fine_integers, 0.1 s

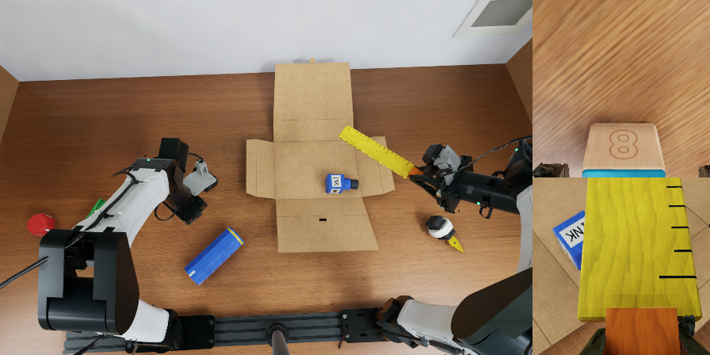R 300 -312 192, 52 59 -62, 76 -65 1, 20. L 291 216 32, 0 -3 -100, -67 -74 2, 53. Camera 68 20 797, 37 -1 -93, -4 -100 -1
30011,-31236,19169,-23084,-10628,-11319,1986,29128,21620,3241,29077,-11197,93,5297

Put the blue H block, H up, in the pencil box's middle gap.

30019,-31241,19170,-23087,-10649,-11337,1568,28955,21814,3070,29287,-11285,-27,5360
